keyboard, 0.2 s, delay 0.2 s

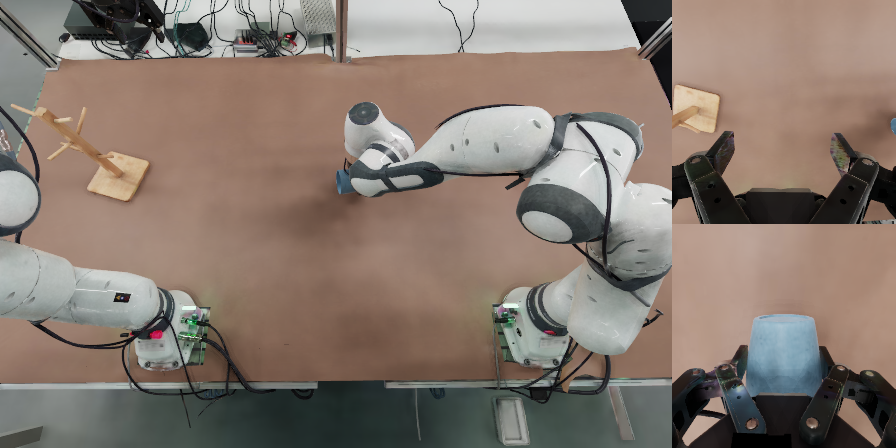R 61 971 512, 1 100 2, 17 2 -99, 71. L -447 571 667, 5 100 4, 100 -5 -1, 84. Camera 1037, -1 94 35, 100 1 0

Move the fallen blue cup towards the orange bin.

R> f10 x40
